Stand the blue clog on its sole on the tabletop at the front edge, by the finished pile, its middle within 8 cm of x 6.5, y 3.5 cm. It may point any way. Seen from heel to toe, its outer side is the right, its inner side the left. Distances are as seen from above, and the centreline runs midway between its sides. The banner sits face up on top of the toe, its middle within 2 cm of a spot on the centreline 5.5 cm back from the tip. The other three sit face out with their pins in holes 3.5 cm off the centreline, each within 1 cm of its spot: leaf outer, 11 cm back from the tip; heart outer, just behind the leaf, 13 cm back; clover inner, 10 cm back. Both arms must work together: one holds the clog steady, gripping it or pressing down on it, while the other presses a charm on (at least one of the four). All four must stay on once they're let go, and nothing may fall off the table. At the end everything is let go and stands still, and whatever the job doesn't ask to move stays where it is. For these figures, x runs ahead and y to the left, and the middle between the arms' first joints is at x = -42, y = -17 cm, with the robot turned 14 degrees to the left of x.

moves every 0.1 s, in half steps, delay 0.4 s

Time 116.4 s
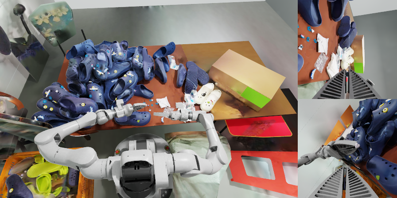C557 R508766388400501508506581559004e592755303 L493764405586525544523403509005e364699318

R488492505 L497492482502500489500
R485494502 L496496480502502489500
R484494500e508490507 L498492485501502490500
R487494499499498502500e512488505 L499494489499500492500
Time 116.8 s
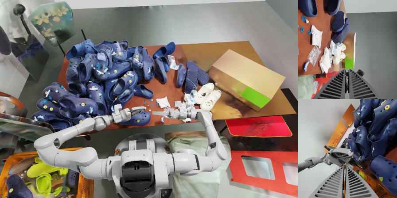C557 R506765389400500507504582557004e592754306 L492764399589515542512401509005e363703315

R492496503 L499492489499500492500
R493494505 L498494490501500493500
R492494503 L498494490501500493500
R490494502 L497494492501500493500
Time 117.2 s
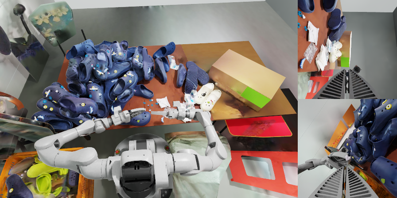C557 R503765389400499506503582556004e592754307 L491763396590510542507401509005e363704314

R493494499 L498496496
R496494499e507492501
R497496497e507492501 L500496500
L500494500
